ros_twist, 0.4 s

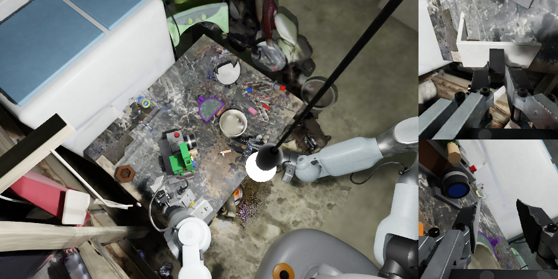R 575 -303 129, 98 21 0, 11 -51 85, 36. L 690 10 172, 62 -14 -77, -72 29 -63, 14. Camera 483 17 1099, 17 -28 -94, -85 -53 0

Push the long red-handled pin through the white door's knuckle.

right_twist: {linear: {x: -0.035, y: -0.112, z: -0.029}, angular: {x: 0.42, y: 0.14, z: -0.22}}
right_gripper: {position: 0.035}
left_twist: {linear: {x: -0.047, y: -0.023, z: 0.051}, angular: {x: -0.39, y: 0.10, z: 0.30}}
left_gripper: {position: 0.000}
